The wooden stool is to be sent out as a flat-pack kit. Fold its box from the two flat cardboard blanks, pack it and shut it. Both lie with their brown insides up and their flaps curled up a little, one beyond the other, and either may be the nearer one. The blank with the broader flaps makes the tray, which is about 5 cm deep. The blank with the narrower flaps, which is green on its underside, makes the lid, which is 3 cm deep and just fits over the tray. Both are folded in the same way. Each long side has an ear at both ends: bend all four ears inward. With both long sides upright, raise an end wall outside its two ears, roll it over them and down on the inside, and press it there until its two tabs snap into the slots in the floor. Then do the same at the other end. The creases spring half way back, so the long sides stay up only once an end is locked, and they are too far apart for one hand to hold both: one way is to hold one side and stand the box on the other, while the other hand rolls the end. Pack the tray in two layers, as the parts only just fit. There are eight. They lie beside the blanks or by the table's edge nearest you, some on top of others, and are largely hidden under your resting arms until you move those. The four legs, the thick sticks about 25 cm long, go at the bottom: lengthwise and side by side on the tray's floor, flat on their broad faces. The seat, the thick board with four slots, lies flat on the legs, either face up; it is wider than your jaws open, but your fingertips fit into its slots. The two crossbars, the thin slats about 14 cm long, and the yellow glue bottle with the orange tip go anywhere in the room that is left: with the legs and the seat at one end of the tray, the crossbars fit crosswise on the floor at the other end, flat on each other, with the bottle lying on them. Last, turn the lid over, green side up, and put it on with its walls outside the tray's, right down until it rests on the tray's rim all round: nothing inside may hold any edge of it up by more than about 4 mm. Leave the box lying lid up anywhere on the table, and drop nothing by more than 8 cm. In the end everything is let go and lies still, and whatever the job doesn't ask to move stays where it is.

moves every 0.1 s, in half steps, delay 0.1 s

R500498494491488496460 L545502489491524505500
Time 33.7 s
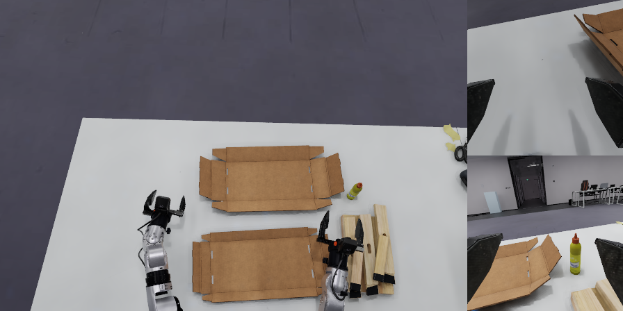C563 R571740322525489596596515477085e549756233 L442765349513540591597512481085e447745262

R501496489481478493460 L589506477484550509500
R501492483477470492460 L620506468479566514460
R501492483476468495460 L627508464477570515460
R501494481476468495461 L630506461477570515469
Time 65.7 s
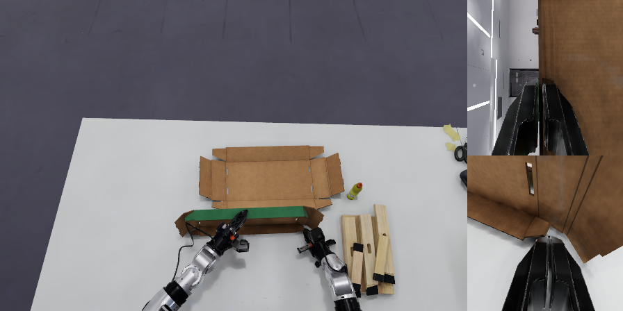C563 R549783324468554578593500537000e568748243 L503746328564503577501600496002e442744258

R473480506 L499518498492500502498
R476482505 L499518498492500502498
R480486504 L499518498492500502498
R484490502 L499518498492500502498
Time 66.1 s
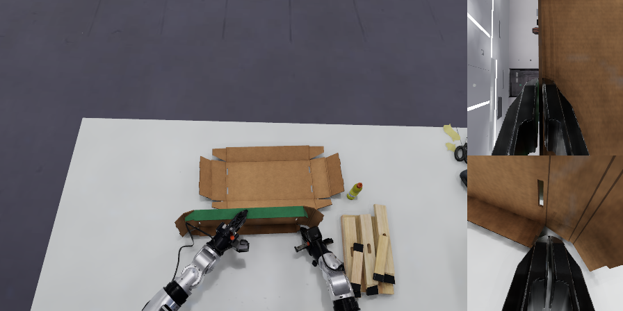C563 R547781325468554578593500537000e568748243 L503746328564503577501600496002e442744258

R487492504 L499518498492500502498
R493482481504496505500 L499518498492500502498
R501472460506494507500 L499518498492500502498
R507462446510494507500 L499518498492500502498
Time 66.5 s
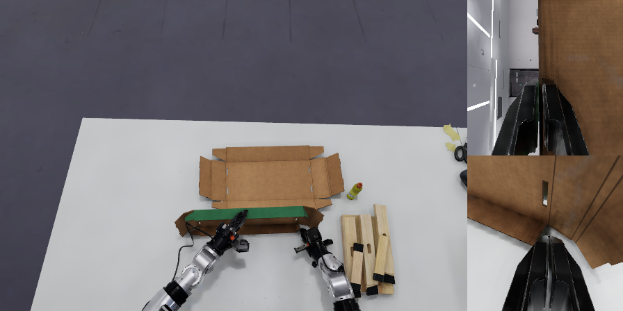C563 R547781321467554577592501539000e569747240 L503746328564503577501600496002e442744258

R509452450515494508500 L499518498492500502498
R500460471512496507500 L499518498492500502498
R496472493507498504500 L499518498492500502498
R495484504 L499518498492500502498
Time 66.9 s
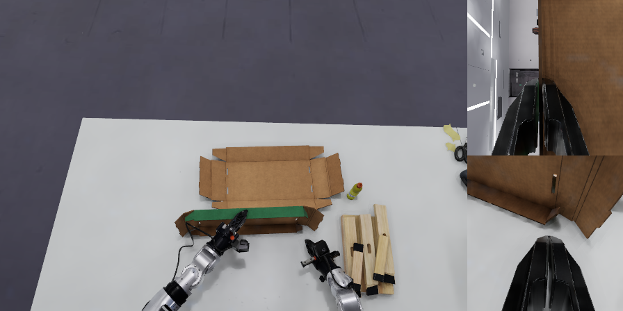C563 R549775314464549579591501541000e571745232 L503746328564503577501600496002e442744258

R499494502 L499518498492500502498
R499494502 L499518498492500502498
R499494502 L499518498492500502498
R498496501 L499518498492500502498
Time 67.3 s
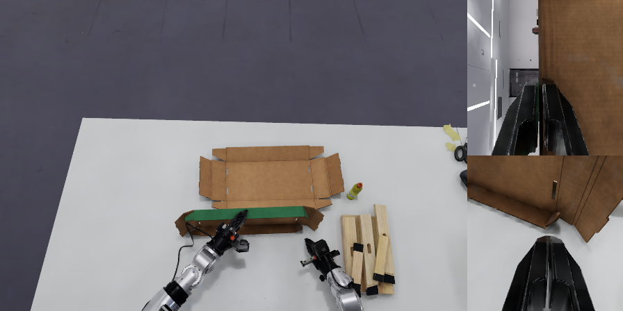C563 R549775314464549579591501541000e571745232 L503746328564503577501600496002e442744258

L499518498492500502498
L499518498492500502498
L499518498492500502498
L499518498492500502498
L499518498492500502498
L499518498492500502498
R526486503507496504529 L499518498492500502498
R552472506515492508529 L499518498492500502498
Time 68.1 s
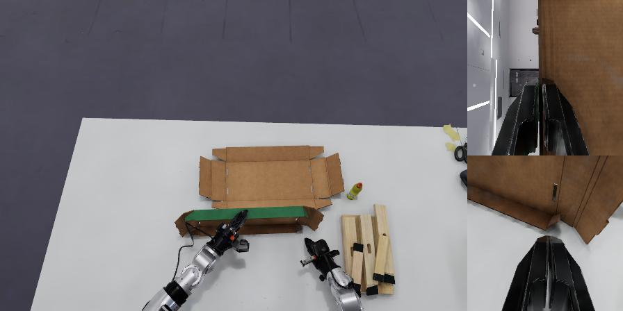C563 R549774314462547580591502542009e572745232 L503746328564503577501600496002e442744258

R576464510519492509520 L499518498492500502498
R554474507514496506500 L499518498492500502498
R556472507514494506500 L499518498492500502498
R563468509517492510500 L499518498492500502498
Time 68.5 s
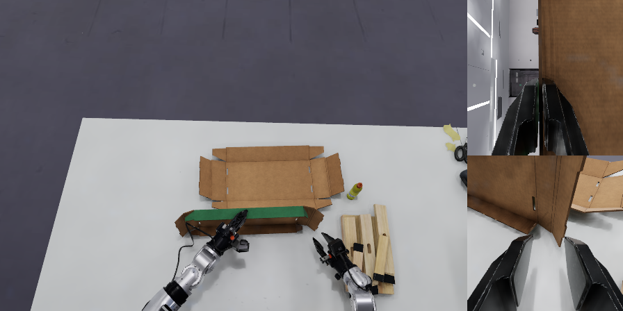C563 R558769315455537581588503547028e574743233 L503746328564503577501600496002e442744258

R580462510520492511500 L499518498492500502498
R558472506514496506500 L499518498492500502498
R538488531507500502500 L499518498492500502498
R518498557 L499518498492500502498
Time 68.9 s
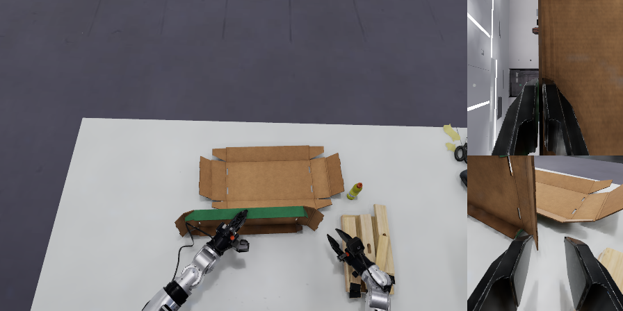C563 R567763318450527582586503551028e575742238 L503746328564503577501600496002e442744258

R511506576 L501518498492500502498
R504520572493502498500 L499518498492500502498
R503520547493502498500 L499518498492500502498
R504518520495500497500 L499518498492500502498
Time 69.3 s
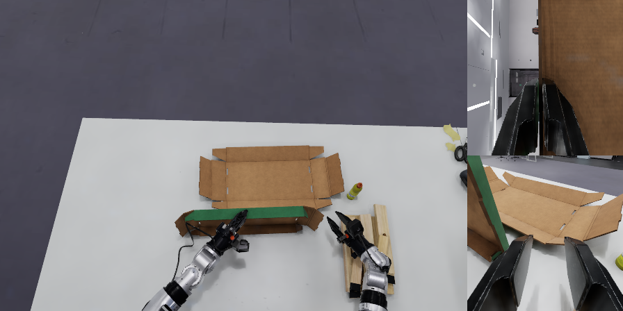C563 R568763332451526583586503550028e574742248 L503746328564503577501600496002e442744258

R504512505 L499518498492500502498
R481504491499496498500 L499518498492500502498
R460500478499492498500 L499518498492500502498
R443494462499490498505 L499518498492500502498
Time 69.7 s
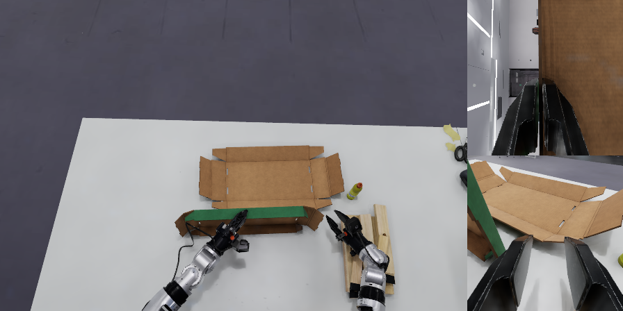C563 R566766329450529582586503551028e574742248 L503746328564503577501600496002e442744258

R440488459502490499505 L499518498492500502498
R440488459502492501500 L499518498492500502498
R442486465504492501500 L499518498492500502498
R441486482504492501500 L499518498492500502498
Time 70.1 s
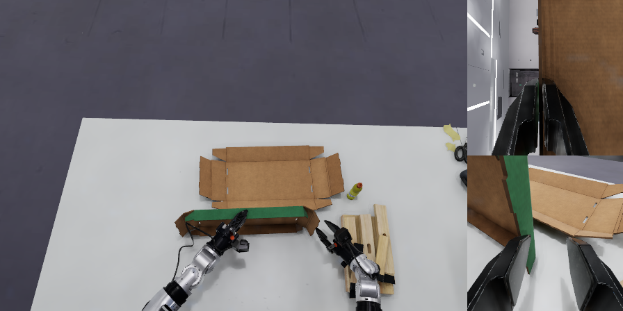C563 R557765322447529580584503554032e574744240 L503746328564503577501600496002e442744258

R440488492502492501500 L501518498492500502498
R443496506501494502505 L499518498492500502498
R448498513500496500505 L499518498492500502498
R453502518 L499518498492500502498
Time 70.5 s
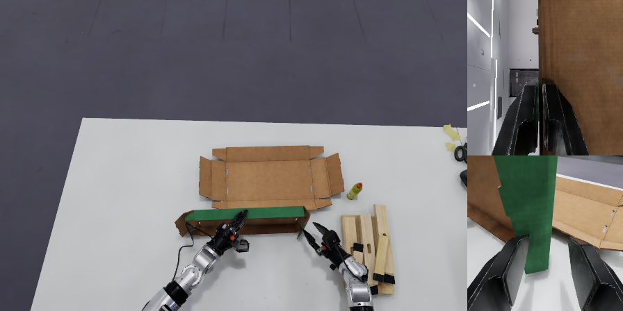C563 R547764322445527579582503557037e572745239 L503746328564503577501600496002e442744258

R457500516 L499518498492500502498
R470500513 L499518498492500502498
R477500513 L499518498492500502498
R479500514501502498500 L499518498492500502498
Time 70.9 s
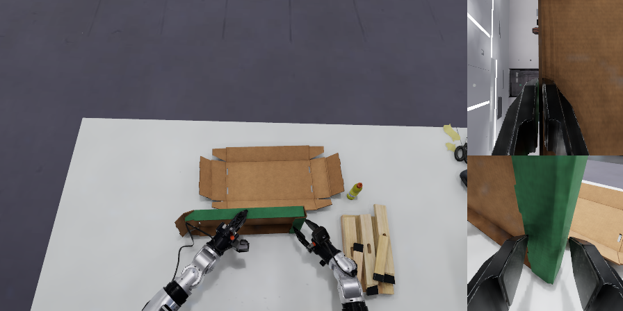C563 R542764324444528578582504557037e570747241 L503746328564503577501600496002e442744258

R482502511 L499518498492500502498
R487500506499512498494 L501518498492500502498
R488500503499522498493 L501518496492500502498
R492500502499530498489 L501518496492500502498
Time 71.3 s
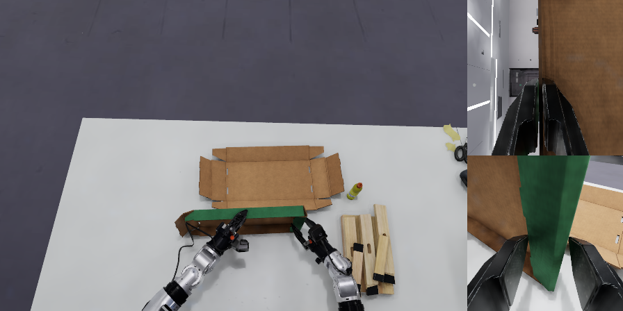C563 R541764326453528584588502548034e568748241 L502746328564503577501600496002e442744258

R496500501499532498491 L501518496492500502498
R500500500499532498486 L501518498492500502498
R504500501501534498488 L499518498494500502498
R509498504501534496483 L499518498494500502498
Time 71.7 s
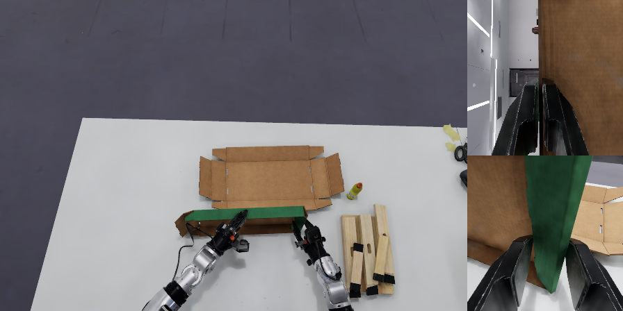C563 R542764327472528592596503528026e563751239 L503746328564503577501600496002e442744258

R512500505501536496485 L499516498494500502498
R509500504501538496475 L499516498494500500498
R509500504500542494476 L499516498494500500498
R507500502500528492476 L499516498494500502498
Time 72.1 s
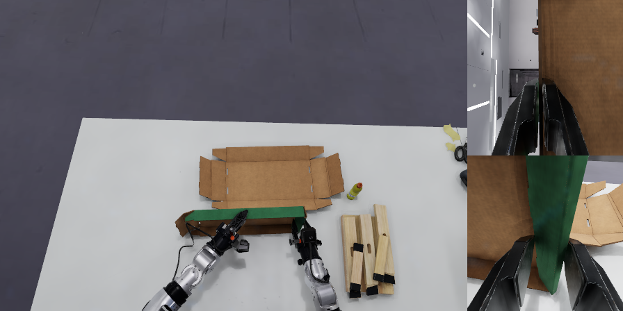C563 R543764327493529596600504507021e558754239 L503746328564503576501600496002e442744258

R504500501500512492480 L499516498492500502498
R494498500501500496492 L499516498492500502498
R494498500499500498492e490502501 L498518499492500502498
R494498500499500498492 L498518499492498502498
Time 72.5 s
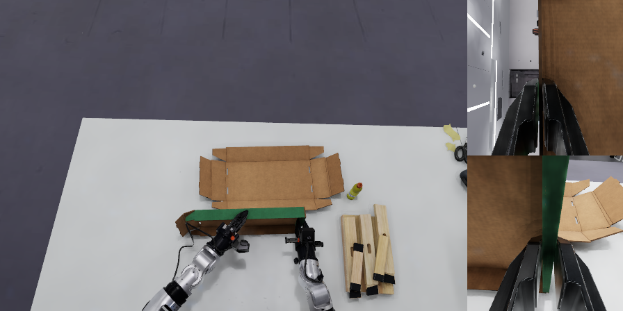C563 R544764328499529596600501500009e555755239 L503746328565503576501600496002e442744258

R494498500 L498518499492498502498
R494498500 L498518499492498502498
R494498500 L499518498492500502498
R494498500 L499518498492500502498
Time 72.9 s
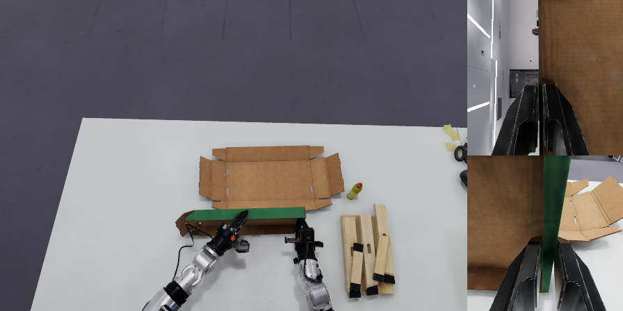C563 R544764327500530596600500500008e554755239 L503746328565503576501600496002e442744258

R494498502 L499518498492500502498
R496498501 L498518499492500502498
L498518499492500502498
L498518499492498502498
L498518501492498502498
L498518501492498502498
L499518498492500502498
L499518498492500502498
R498498501502498501522 L499518498492500502498
R498498501502498501522 L498518499492500502498
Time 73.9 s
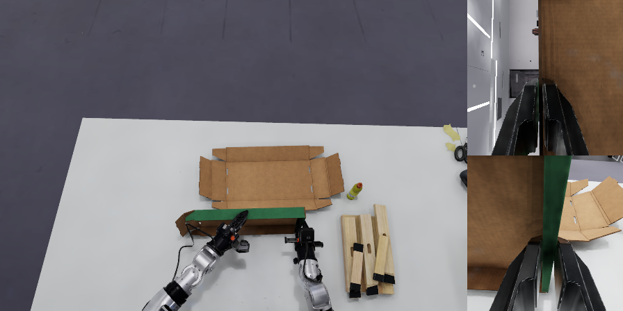C563 R544764328499529596600500501013e554755239 L503746328565503576501600496002e442744258

R502500499500500500516 L498518499492500502498
R508506498 L498518499492498502498
R508506498 L498518501492498502498
R506502498 L498518499492498502498
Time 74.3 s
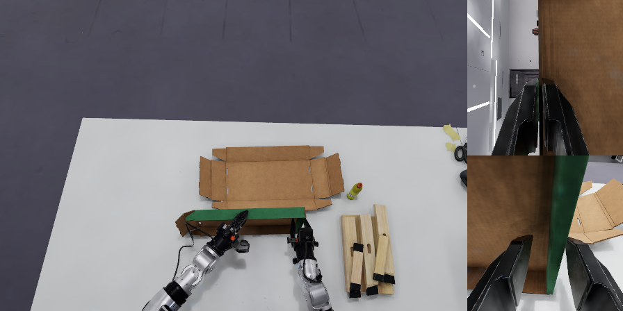C563 R543764328498529596600500502029e554755239 L503746328565503576501600496002e442744258

R504502501 L499518498492500502498
R504498486 L499518498492500502498
R502494472 L499518498492500502498
R501488460 L498518499492500502498
R499486461 L498518499492500502498
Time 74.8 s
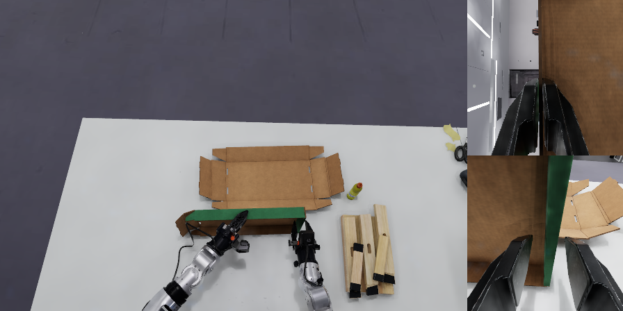C563 R544763324499529596600500501029e554755235 L503746328565503576501600496002e442744258

R497486459 L498518501492498502498
R497486459 L498518501492498502498
R478476467509492487500 L498518501492498502498
R462466476515484473500 L499518498492500502498
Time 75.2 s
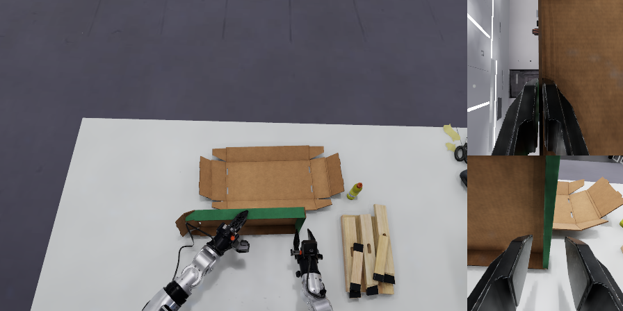C563 R544760317499528596600498501029e556754230 L503746328565503576501600496002e442744258

R458464485525474455500 L499518498492500502498
R463470488531470448500 L499518498492500502498
R466478491532466443500 L498518499492500502498
R469484492532466443500 L498518499492500502498
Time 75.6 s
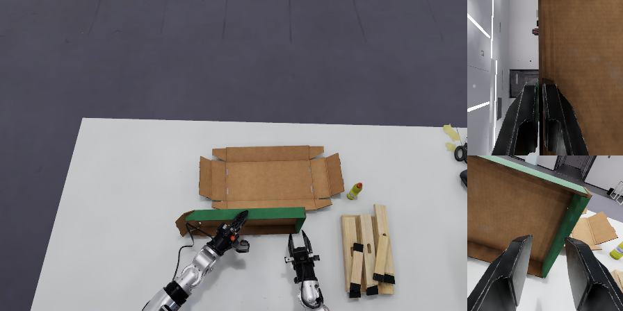C563 R538754315489513598593467515029e563750228 L503746328565503576501600496002e442744258

R469484492531466441500 L498518501492498502498
R469482494534468443500 L498518501492498502498
R468482497531468441500 L498518501492498502498
R470484498531468441500 L499518498492500502498
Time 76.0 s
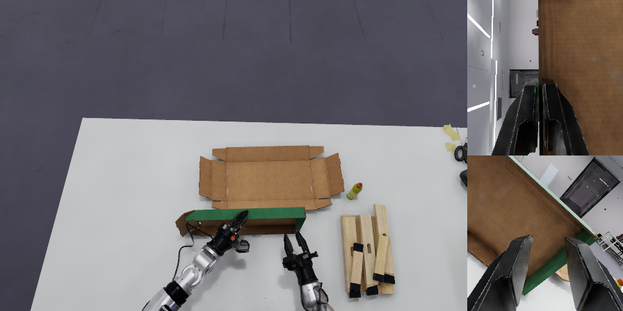C563 R532750314471501596571434522029e571745231 L503746328565503576501600496002e442744258

R471486502531468439500 L499518498492500502498
R474488503531468439500 L499518498492500502498
R474488503531468439500 L498518499492500502498
R476490503531468441500 L498518499492500502498
